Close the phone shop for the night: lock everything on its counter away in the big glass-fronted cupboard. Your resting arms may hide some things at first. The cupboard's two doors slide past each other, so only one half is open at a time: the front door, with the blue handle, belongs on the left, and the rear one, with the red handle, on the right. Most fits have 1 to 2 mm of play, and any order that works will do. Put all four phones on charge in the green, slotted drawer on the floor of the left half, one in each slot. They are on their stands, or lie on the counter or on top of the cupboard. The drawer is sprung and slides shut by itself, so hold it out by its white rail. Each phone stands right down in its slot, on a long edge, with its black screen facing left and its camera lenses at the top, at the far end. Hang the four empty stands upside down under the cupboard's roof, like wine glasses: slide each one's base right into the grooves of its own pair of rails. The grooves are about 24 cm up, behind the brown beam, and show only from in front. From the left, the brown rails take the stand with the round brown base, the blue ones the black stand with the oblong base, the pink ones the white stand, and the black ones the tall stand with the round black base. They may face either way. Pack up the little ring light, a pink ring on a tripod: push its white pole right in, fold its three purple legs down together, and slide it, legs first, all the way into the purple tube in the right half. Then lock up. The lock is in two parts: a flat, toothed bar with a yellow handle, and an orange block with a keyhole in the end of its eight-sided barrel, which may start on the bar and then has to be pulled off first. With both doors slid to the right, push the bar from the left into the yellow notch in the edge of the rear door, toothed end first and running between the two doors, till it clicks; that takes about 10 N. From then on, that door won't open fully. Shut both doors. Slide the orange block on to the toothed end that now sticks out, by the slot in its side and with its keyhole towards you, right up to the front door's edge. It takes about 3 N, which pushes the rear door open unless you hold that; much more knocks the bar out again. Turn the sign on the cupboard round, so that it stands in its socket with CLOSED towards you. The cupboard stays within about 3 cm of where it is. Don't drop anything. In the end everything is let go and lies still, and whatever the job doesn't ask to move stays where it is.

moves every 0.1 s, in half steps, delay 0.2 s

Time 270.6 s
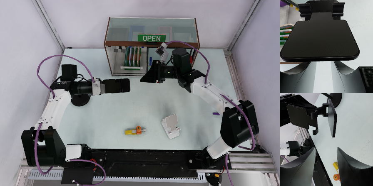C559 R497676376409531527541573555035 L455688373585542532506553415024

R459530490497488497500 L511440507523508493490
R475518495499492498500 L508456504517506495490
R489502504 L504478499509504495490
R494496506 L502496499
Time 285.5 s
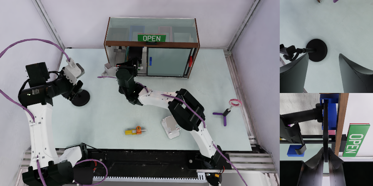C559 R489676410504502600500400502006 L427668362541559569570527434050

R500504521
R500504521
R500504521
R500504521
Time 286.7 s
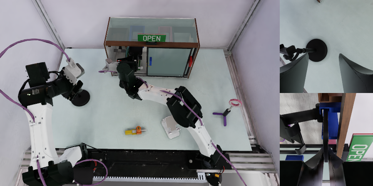C559 R489676417505502600501400502006 L427668362541559569570527434050

R500502521
R500502521
R500504521
R500504521
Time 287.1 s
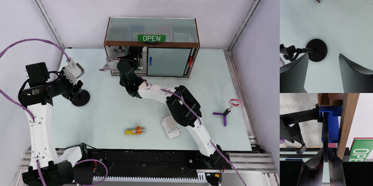C559 R489676420505502600500400502006 L427668362541559569570527434050

R499504523
R499504523
R500502521
R500502521
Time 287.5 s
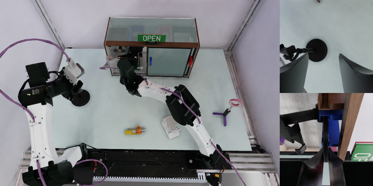C559 R489676423505502600500400502006 L427668362541559569570527434050

R498502521
R498502520
R498504521
R498504521
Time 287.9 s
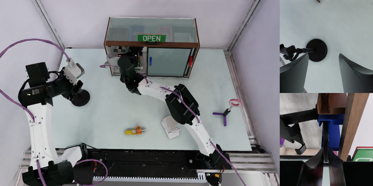C559 R490676425505502600501400502006 L427668362541559569570527434050

R498502520
R498502521
R498502521
R498504521
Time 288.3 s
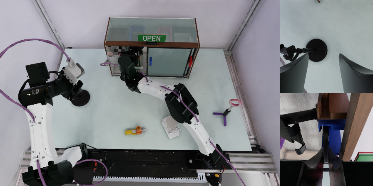C559 R490676428505502600500400502006 L427668362541559569570527434050

R498504521
R496504522
R498504521
R498504521
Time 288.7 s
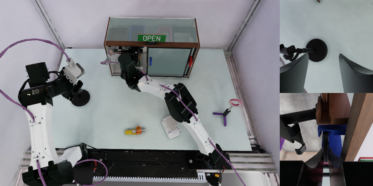C559 R490677430505502600501400502006 L427668362541559569570527434050

R496504522
R496504520
R498504521
R498504520
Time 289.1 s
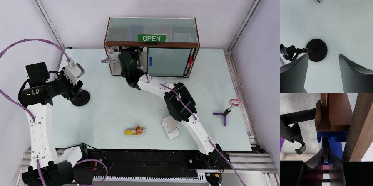C559 R490677433505502600501400502006 L427668362541559569570527434050

R498504520
R497504516
R497504511
R497504511
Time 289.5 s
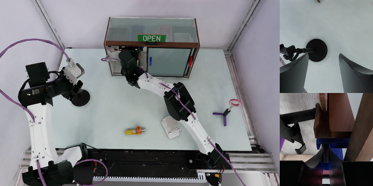C559 R490676435506502600500400502006 L427668362541559569570527434050

R497504511
R497504511
R495504512
R495504512
R497504511
R495504512502494499522
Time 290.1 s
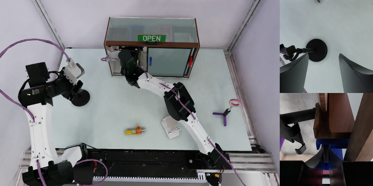C559 R490676435506503600500400503006 L427668362541559569570527434050

R495504512502494499522
R497504511502494499519
R502488508505496503500
R506486505
